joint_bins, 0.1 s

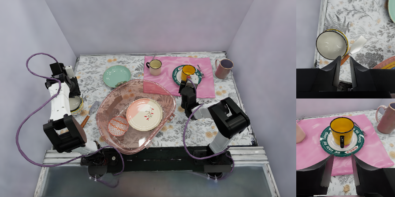R joints 27 97 33 52 40 8, 410 -207 103, 97 -21 -15, -22 -98 1, 42. L joints 22 85 77 -52 0 6, 312 437 169, 46 19 -86, 29 -95 -5, 22. Camera -183 16 952, 51 2 -86, 0 -100 -3

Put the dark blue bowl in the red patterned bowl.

128 128 128 128 128 128 118 129 129 126 131 128 127 61
